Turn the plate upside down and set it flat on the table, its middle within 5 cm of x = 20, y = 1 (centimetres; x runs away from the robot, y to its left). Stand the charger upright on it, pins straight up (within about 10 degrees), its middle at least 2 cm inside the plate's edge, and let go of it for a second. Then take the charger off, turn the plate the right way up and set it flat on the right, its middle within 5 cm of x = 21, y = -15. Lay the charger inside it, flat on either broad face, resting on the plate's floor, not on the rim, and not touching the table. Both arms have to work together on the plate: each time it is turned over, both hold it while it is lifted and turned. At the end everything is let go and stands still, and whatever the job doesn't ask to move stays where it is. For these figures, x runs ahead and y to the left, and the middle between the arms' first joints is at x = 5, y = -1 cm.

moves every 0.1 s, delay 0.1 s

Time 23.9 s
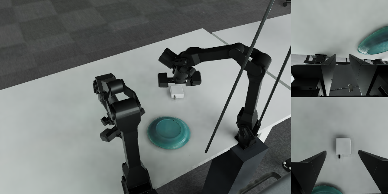C544 R536703473499589545600498507084 L488703395545580462570495572034

hold
R500506502501501500500
R501511504
R502519508
R502524511500502500500
R501524511500501500496
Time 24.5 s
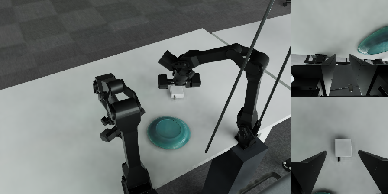C544 R537708475499589546600498505084 L488703395545580462570495572034

R501521510
R500515508500501500495
R500510505
R500504502
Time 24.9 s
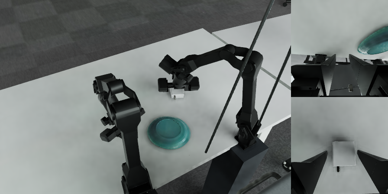C544 R537716479500589546600498504078 L488703395545580462570495572034

hold
hold
hold
hold
R500500499500500500464
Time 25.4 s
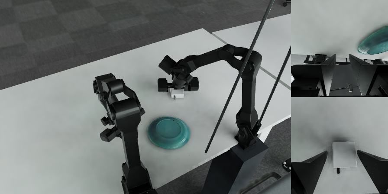C544 R537716479500589546600498504078 L488703395545580462570495572034

R500500500500500500464
R500501500499500500479
R500500500500500500489
R500499500500500500489
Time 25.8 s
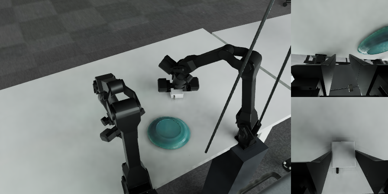C544 R537716479500589545600498504054 L488703395545580461570495572034

R500501499500500500489
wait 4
R500496499500500501490
R499491498500501502490
R498483492499507509490
R496475488499512516490
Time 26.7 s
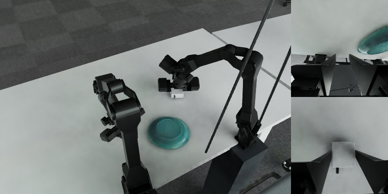C544 R537714478499589545600500502054 L488703395545580461570495572034

R494470479496518524490
R492468474494521529490
R491471468491523532490
R491475465489523533490
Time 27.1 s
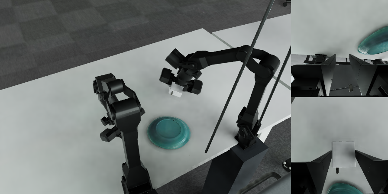C544 R534703469480588542592532476054 L488703395545580461570495572034

R490483460486521534490
R489490457483519533490
R488495454479517532490
R488496452476515531490
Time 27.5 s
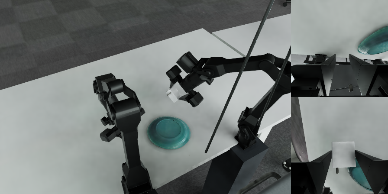C544 R530697453454581535558558443054 L488703395545580461570495572034

R489499452472513529490
R488500452470511528490
R489503456467510525490
R490506459465510523490
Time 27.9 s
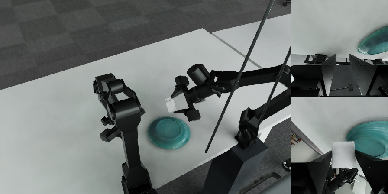C544 R526697434429568517523546414054 L488703395545580461570495572034

R492510465467508519490
R493513470470506515490
R495513480478503510490
R497512487484502507490
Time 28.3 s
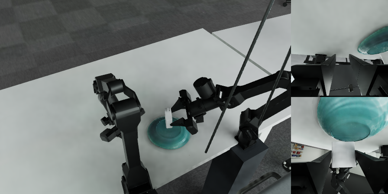C544 R523701421415553500505508400054 L488703395545580461570495572034

R498509495493501503490
R499506499
hold
hold
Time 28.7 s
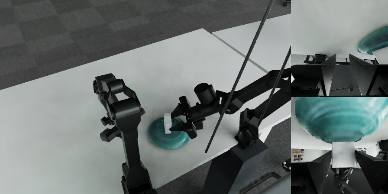C544 R522705418413550496503498400054 L488703395545580461570495572034

hold
hold
R499499500500500501526
R499499500500500501526
